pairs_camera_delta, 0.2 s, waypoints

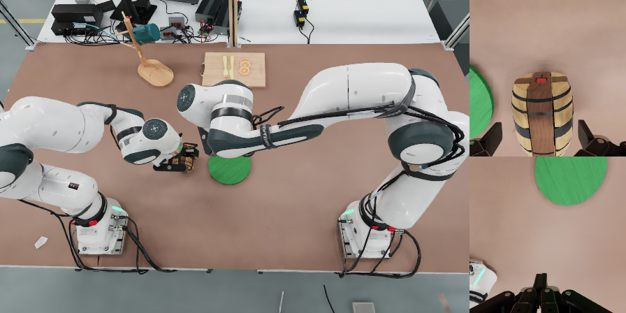R 55 -52 942, 49 25 84, -29 -86 43, 4. L -217 -1 1150, 5 23 97, -100 -3 6, 89. Camera 1123, -1 -44 -90

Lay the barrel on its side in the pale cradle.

R: position x=+0 y=+0 z=+0 grip=+1 | L: position x=-3 y=-1 z=-3 rotation rx=+0.5 ry=-0.3 rz=+0.5 grip=+1
